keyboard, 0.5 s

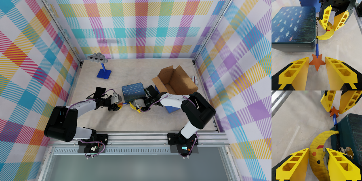R 5 809 330, -68 73 -3, -25 -20 95, 39. L -132 798 352, 76 62 18, 24 -1 -97, 39. Camera 850, -1 86 51, 100 2 0

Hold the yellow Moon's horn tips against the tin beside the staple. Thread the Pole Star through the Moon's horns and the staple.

R> x39 L> d6 r1 w4 x39
